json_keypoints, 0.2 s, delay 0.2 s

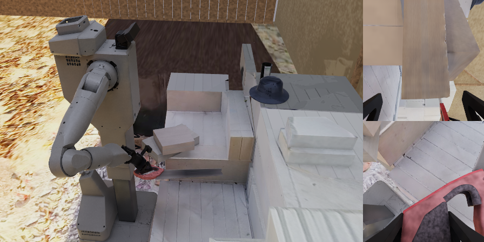R 226 -187 348, 49 41 -77, 66 -75 3, 49. L 75 186 223, 99 -16 3, -2 3 100, 90. Camera 580 -1529 1608, -10 82 -56, 99 12 0
{"right": {"points": [166.8, -236.6, 440.1, 202.9, -161.6, 347.0, 248.8, -213.1, 348.9]}, "left": {"points": [-43.5, 204.7, 219.7, 73.7, 187.0, 277.7, 76.2, 184.2, 168.0]}}

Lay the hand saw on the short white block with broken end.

{"right": {"points": [186.6, -180.9, 496.2, 221.2, -108.5, 406.0, 243.8, -122.8, 407.2]}, "left": {"points": [-43.6, 204.8, 219.7, 73.6, 187.0, 277.8, 76.0, 184.2, 167.9]}}
